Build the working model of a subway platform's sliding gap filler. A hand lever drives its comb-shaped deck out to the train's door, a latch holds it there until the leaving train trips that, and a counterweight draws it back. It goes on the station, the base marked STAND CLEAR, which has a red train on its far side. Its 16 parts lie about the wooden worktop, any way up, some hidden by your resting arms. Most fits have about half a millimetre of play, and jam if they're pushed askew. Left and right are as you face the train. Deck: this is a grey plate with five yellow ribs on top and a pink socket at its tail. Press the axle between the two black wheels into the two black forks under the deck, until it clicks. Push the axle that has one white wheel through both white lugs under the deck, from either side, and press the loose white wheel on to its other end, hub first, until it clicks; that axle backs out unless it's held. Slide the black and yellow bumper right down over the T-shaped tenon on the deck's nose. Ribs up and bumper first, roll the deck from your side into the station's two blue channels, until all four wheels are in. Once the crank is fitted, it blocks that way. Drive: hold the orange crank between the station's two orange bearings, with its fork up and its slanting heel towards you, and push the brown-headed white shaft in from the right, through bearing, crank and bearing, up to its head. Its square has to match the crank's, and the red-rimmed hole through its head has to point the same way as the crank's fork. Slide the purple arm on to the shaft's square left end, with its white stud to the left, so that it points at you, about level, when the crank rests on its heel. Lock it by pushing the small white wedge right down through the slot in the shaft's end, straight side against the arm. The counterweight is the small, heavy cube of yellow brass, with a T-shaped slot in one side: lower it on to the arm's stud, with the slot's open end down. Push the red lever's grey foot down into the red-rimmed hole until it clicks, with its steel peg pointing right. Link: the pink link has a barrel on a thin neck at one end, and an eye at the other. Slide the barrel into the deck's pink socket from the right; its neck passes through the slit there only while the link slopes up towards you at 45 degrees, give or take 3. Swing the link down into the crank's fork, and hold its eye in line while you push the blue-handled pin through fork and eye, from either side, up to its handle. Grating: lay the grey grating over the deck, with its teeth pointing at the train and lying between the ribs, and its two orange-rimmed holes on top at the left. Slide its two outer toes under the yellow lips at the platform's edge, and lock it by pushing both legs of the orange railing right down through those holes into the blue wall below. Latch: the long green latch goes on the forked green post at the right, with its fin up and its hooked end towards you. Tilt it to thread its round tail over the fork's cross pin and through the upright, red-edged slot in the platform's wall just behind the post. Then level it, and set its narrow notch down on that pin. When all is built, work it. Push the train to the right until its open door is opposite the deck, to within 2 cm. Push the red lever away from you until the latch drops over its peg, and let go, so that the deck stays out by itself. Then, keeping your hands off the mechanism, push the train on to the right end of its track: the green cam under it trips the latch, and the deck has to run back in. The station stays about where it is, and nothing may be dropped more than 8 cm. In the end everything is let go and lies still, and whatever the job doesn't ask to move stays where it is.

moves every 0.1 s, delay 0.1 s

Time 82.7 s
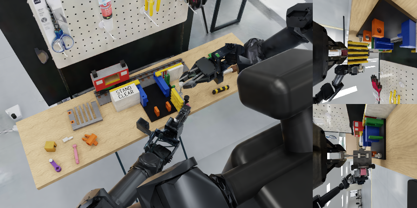C555 R524704420414527456546501411019e621635411 L532722405554500584500400500020e470681291

R501508500
R501508501
R501508501
R501509500
R501509500
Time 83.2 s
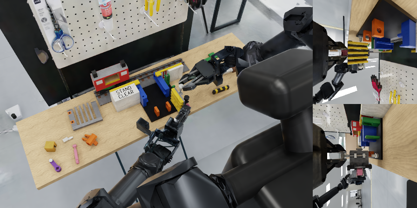C555 R524707420414527456546501411019e619638410 L531722405554500584500400500020e470681291

R501508500
R501508500
R501508501
R501506500
R501503500
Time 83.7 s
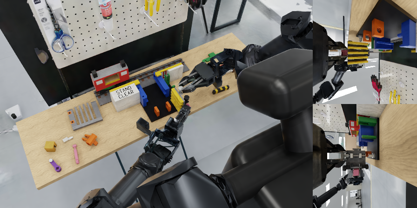C555 R524710420414527456546501411019e618640410 L532722405554500584500400500020e470681291

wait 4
R500502500 L499502499
R500503499 L499503499
R500504499 L499504499
R500504499 L499505499
R500504499 L499504499
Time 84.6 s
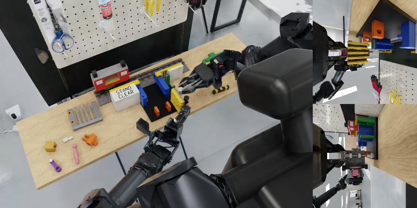C555 R524712420414527456546501411019e618641410 L531723405554500584500400500020e470681291

R500503499 L499504499
R500503500 L500504499
R500503500 L500504500
R500504500 L500505500
R500505500 L500506499
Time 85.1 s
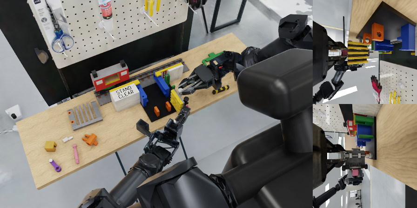C555 R524713420414527456546501411019e617643409 L531724405554500584500400500020e471681291

R500506500 L499507499
R500507500 L499508499
R500506500 L500508500
R500506500 L500507500
R500507500 L500507500
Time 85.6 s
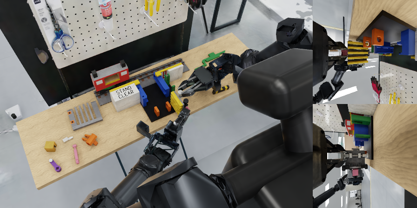C555 R524716420414527456546501411019e616646408 L531727405554499584500400500020e472682292

R500506500 L499506500
R500506500 L499503500
R500507500
R501506500
R500500500500500500490 L500500500
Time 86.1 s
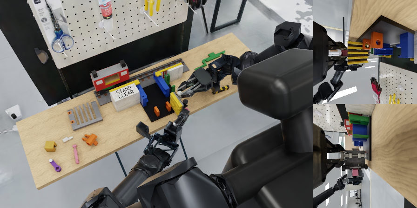C555 R523718420414526456546502411019e615648407 L531729405553500585500400500020e472683293

L500500500
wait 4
R500503500
R500506500 L500501500
R500506500
R500500500500500500490 L500500500
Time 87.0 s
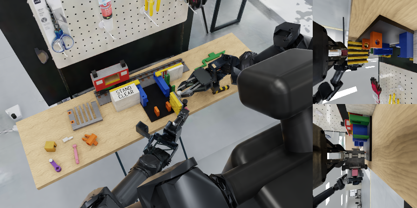C555 R523718421414526455547502412019e614649407 L530729405554500584500400500020e472682293

R500500500 L500500500
hold
hold
hold
R500503500
R500506500 L500501500
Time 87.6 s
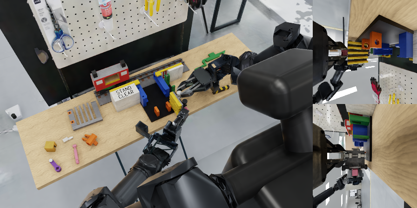C555 R523718421414526455547502412019e614649407 L530729405554500584500400500020e472682293

R500506500
R500500500500500500490 L500500500
R500500500 L500500500
hold
hold
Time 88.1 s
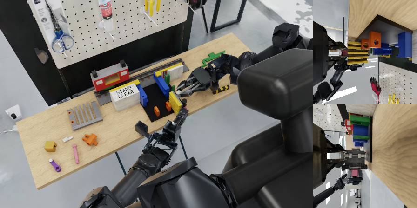C555 R522718421415526455547503412019e614650407 L530729406554500584500400500020e472682293

hold
R500504500
R500507500 L500501500
R500500500 L500500500
R500500500500500500490 L500500500
hold
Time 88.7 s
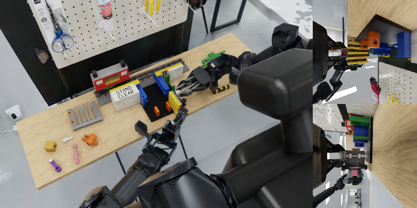C555 R522718421415525455548503412019e613650406 L530729406554500584500400500020e472682293

hold
hold
hold
R499502500
R499503500 L500501500
R500505500
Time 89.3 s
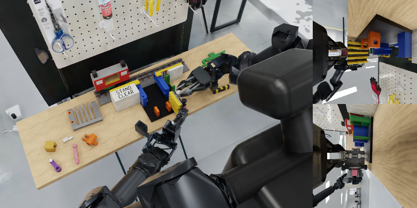C555 R522717421415525454548504413019e613650406 L530729406554500584500400500020e472682293

R501507500
R501507499 L501501499
R500500500500500500490 L500500500
R500500500
hold
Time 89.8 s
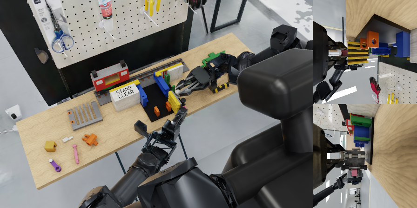C555 R521717422415525454549505413019e612651406 L529728406553500585500400500020e472682294

hold
hold
R500499500499501499490
R499498500498502498490
R499497500498500497490
R499495500499497498490
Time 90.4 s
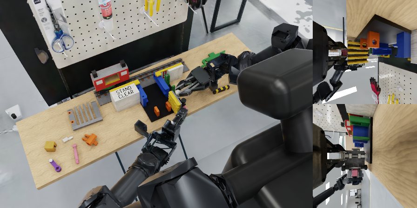C555 R521718422415526455547502412019e612650406 L529729406554500584500400500020e472682294

R498495500499492499490
R498497500500489500490 L498500501
R496498500501494501490 L497501501
R496499500 L497501501
R498498500
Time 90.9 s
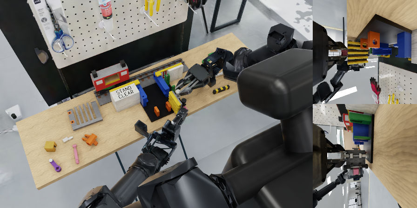C555 R522717421421528445557500418019e609652405 L529729406554500584500400500020e472682294

R499498500
R499498500
R499498500
R499498500
R499498500
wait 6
R500502500 L501501500
R500504500 L501502500
R499507500 L501502500
R499508500
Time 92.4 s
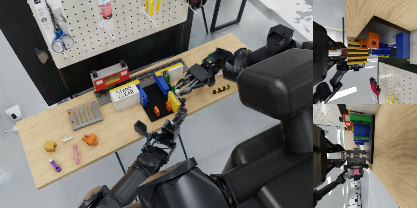C555 R521717422421527445557501418019e608653405 L529729406554500584500400500020e472682294

R500508500
R500507500
R500505500
R500503500
R500502500
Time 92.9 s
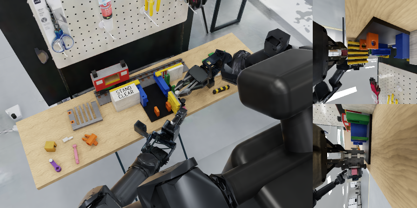C555 R521719422421527445557501418019e607655403 L529729406553500584500400500020e472682294

R500502500
R500502500
R500502500
R500502500
R500502500
R500502500
R500502500500501500515
R500502500500501500515
R501502500499500499513
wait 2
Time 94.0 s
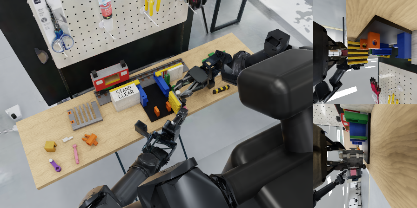C555 R521720422421527445557500418033e607656403 L529729406554500584500400500020e472682294

hold
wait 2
R503497503
R507495505
R515491511500502499500
R521488515500503498500
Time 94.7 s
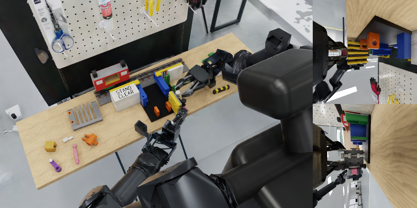C555 R523719423421527445557500418033e609654404 L529729406554500584500400500020e472682294

R522490515499506494500 L499496500
R520493512498510491500 L499492500500499501490
R518494509498512489500 L499485499500501504490
R518495509497513488500 L500481497500504507490
R517496507497513487500 L496480497500506512490
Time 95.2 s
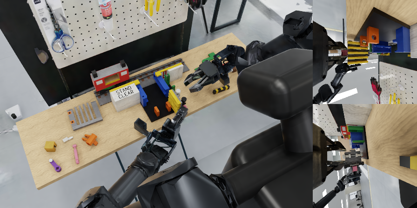C555 R532717427417537457542489410033e620639410 L529726406555503584504400501020e469680293

R516497507497513487500 L495481498499508515490
R515496506497513488500 L494483497499509516490
R515496507497514488500 L495484497499509516490
R515498506497514488500 L495485497498509516490
R514498506497513488500 L495485497499509516490
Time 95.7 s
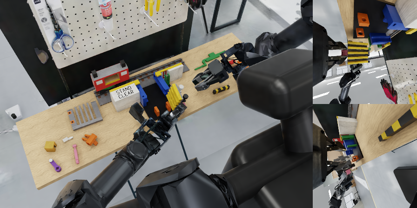C555 R540718430420555475513475404033e629624411 L526719404563522575531405502020e460671292

R515499505497513488500 L494486497499509517490
R515500506497514488500e512483497 L494488497499509517490
R515501505497514487500e510486497 L494487498499510516490
R512500505497513488500 L494488498499509516490
R511500505497513489500 L494488498499509517490e494488509
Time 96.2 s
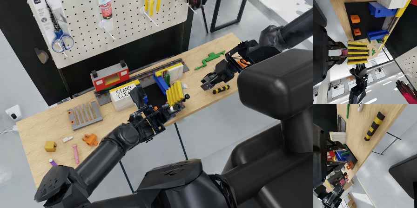C555 R548720432431572490481469407033e633614411 L523714402564545563558419498020e453662296

R513502505497513488500 L495489497499509517490
R514504504497513487500 L494488500499509516490
R513505505497513487500 L495489499499509516490
R513506504497513488500 L495490499499509516490
R514506504497513488500 L496492498499509516490
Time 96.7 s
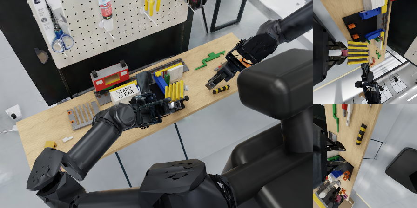C555 R556723435449586500451471418033e631609411 L520710399556566551580440490020e450655302

R514506504497513487500 L496492498499509516490
R513507506497513487500 L496493497498510516490
R512507506497512488500 L496493498498510516490
R513509505497512487500 L495494499499509517490
R514510504497513487500 L495495499499509517490
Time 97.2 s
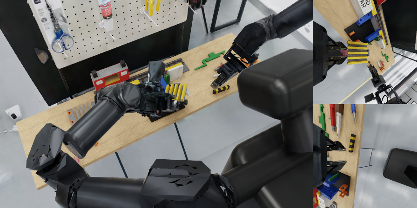C555 R564727437471596504426480435033e625608411 L517708397540582540591466477020e450649312

R513510504497512488500e489509502 L496496498499509515490
R509507502498507492500e495508501 L497497500499505509490
R506507501498506495500 L498499500499504507490
R507507501498507494500 L497501499499504508490
R507506502499506494500 L499499499499504507490
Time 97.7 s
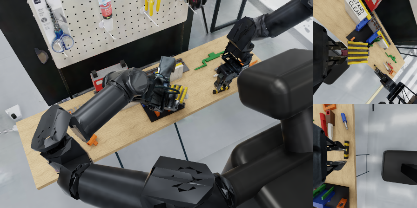C555 R569731438488599503414491450033e620611412 L514707396526590534593485467020e452644320

R507505502499505494500 L498499499499504506490
R506504501499503496500 L499500500500502504490
R505504502499503496500 L499500500500502503490
R507505501499505495500 L500501498499502503490
R507505502499505495500 L499500499499502504490
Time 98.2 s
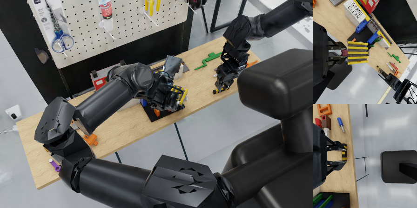C555 R571733438496600501409497458033e617613412 L513706396520593532593493463020e453643323

R505504501499503497500
R502502501
R502501500
hold
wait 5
R500500500500500500540
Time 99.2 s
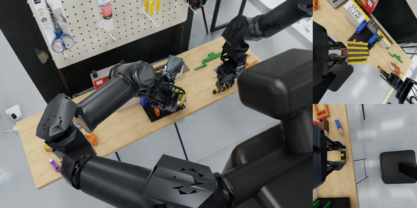C555 R573734439500600500408500461033e616614412 L513706395518593531592495461020e453642324

R500501500500500500540
R500501500500500500540
R500502500500500500528
R501508501501499500516
R502514502501499500507
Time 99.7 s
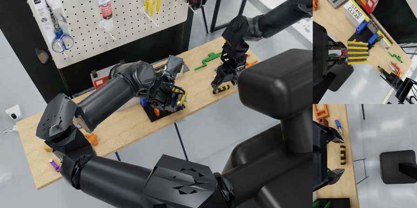C555 R573735439500600501408500461087e615615413 L513706395518593531592495461020e453642324

R502510500
R501509500
R500510500
R500511499
R500510500
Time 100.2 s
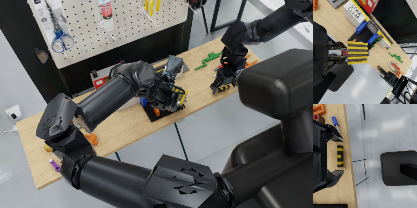C555 R574740439500600501408500461091e614618413 L513706395518593531592495461020e453642324

R500508500
R500508500
R499508500
R499507499
R499504499
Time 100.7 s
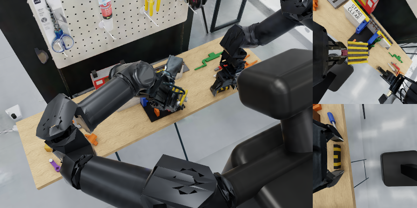C555 R574744440500600501408501461091e613621413 L513706395518593531592495461020e453642324

hold
hold
hold
hold
R499500500500500500460
R499500500500500500460
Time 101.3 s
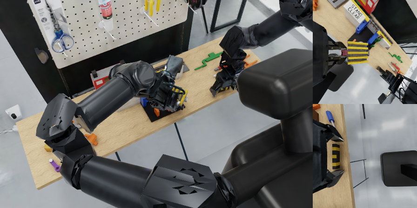C555 R574744439500600501408501461086e612622413 L513706395518593531592495461020e453642324

R500500500500500500460
R500500500500500500460
R500500500500500500460
R500500500500500500460
hold
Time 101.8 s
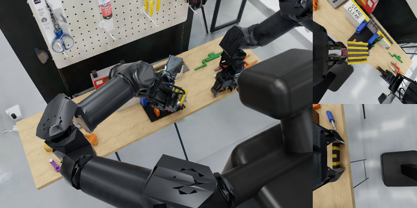C555 R574744440500600501408501461078e612621413 L513706395518593531592495461020e453642324

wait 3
R500495500
R500490500
R497483499500497500490
R495479499500493501490
R490480499500488501490
R487483498500485502490
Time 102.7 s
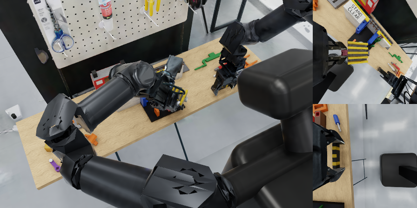C555 R572738439500600501411500453078e613617413 L513706395518593531592495461020e453642324

R484486496500482502490
R483487495499482502490
R482487495499482502490
R483486496500481501490
R483486495500481501490
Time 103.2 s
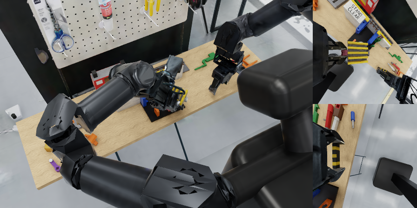C555 R566732437497600499431497428078e608612412 L513706395518593531592495461020e453642324

R482487494500481502490e493494498
R483487495500481502490e495494498
R483487494499482502490
R483487494499482502490
R483487494499482502490
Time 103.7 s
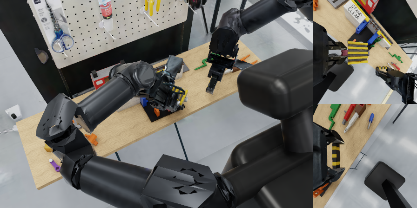C555 R558726434495600497460495408078e603608411 L513706395518593531592495461020e453642324

R483487494500482502490
R483487494500481502490
R483487494499481502490
R484487494499481501490e497496499
R484487494500481501490e499497499
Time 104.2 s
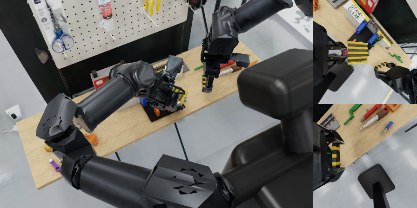C555 R550720432495600493494493400077e599604409 L513706395518593531592495461020e453642324

R483488492499483503490
R484489493499482502490
R484488495499481502490
R485488495500482501490
R487488495500482501490
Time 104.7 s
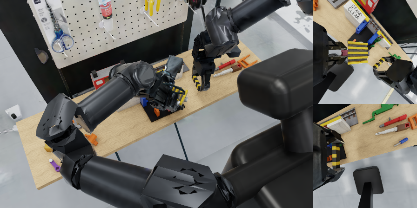C555 R542714429494599490528492404077e597601408 L513706395518593531592495461020e453642324

R486488494500481502490e501498500
R487488495500482501490e503500501
R485488493498483502490
R484489494499482502490
R485488496500482502490
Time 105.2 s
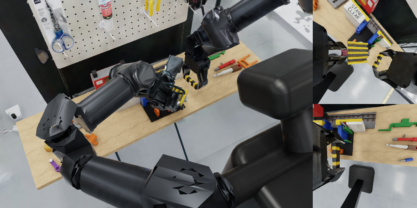C555 R535709426496599487559492420077e596599407 L513706395518593531592495461020e453642324

R486488495500482502490
R486488496500482501490e501503501
R486488496499482501490e501506502
R490494496498490502490
R493496498500492501490
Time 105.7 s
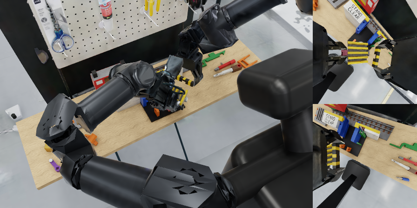C555 R527703423498599485582493443077e595600407 L513706395518593531592495461020e453642324

R491494497500489501490
R490494497499489501490
R493498497499492501490e502510503
R494503497500494501490e503512504
R495505495499495501490
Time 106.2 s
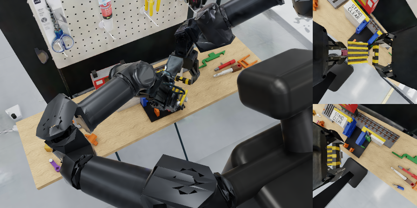C555 R524701422499599485591494458077e594601407 L513706395518593531592495461020e453642324

R497506497499497501490
R498506498
R499505498
R500502499e503507502
Re503506502
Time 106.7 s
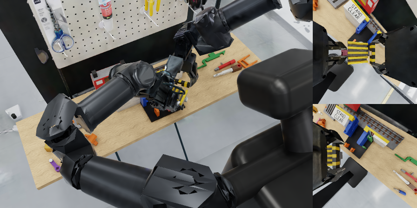C555 R523704421499599484592495461077e594605408 L513706395518593531592495461020e453642324

hold
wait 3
R499501499
R499503499
R498504498
R498504498500500501490
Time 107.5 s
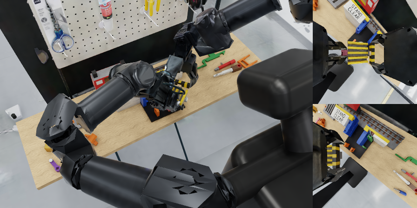C555 R523705421499599484592495461077e595606408 L513706395518593531592495461020e453642324

R498503499e505508503
R500502499e505508503
R500502498
hold
hold
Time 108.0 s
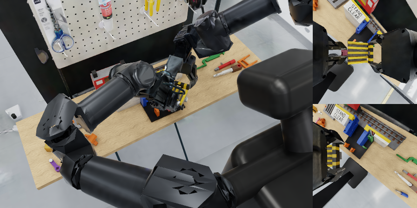C555 R522706420498599484592496461077e596608409 L513706395518593531592495461020e453642324

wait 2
R500500502
R500501502
R500502501
R500504500
R499504499e503509502
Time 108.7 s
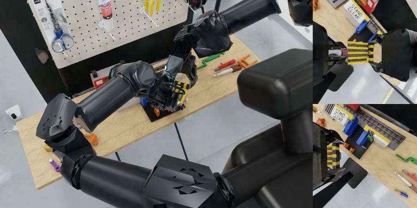C555 R522706421498599484592496461077e596609409 L513706395518593531592495461020e453642324

R499506499e503510502
R500508497
R501508497
R501508497
R501509497
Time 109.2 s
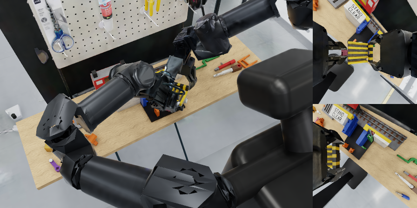C555 R522708421497599484592496461077e596612409 L513707395518594531592495461020e453642324

R500500500
R500500500
hold
hold
hold
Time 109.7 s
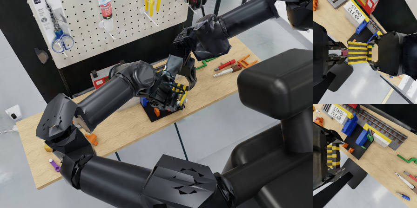C555 R522709421498599484592496461077e596613409 L513706396518593531592495462020e453642324

hold
R500500498
R500501498
R501501498
R501502499
R500503499e504506502
R500502499e504506502
hold
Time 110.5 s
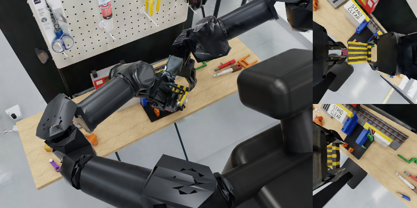C555 R522710420498599484592496461077e596613410 L513707395518593531592495461020e453642324

hold
hold
hold
R500500500500500501515
R500500500500500501515
R500500500500500500513
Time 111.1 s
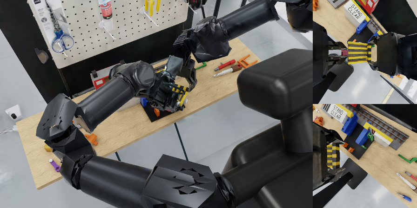C555 R522710420497599484592496461083e597614410 L513707395518593531592495461020e453642324

hold
hold
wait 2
R500495501
R500490502
R501481503498500502500 L500501500501499500490
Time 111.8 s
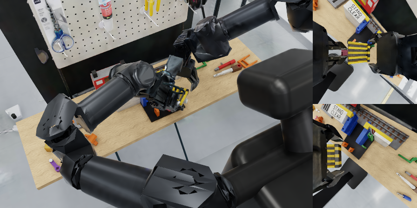C555 R522709420498599484592496461091e598614410 L513706395518593531592495462020e453642324

R503475503497500503500 L500501501
R506477500494499507500 L500506501501494500490
R508482495491497510500 L500509502501489501490
R512488495488498512500 L501515500501485500490
R512490493486498513500 L502517501502483500490
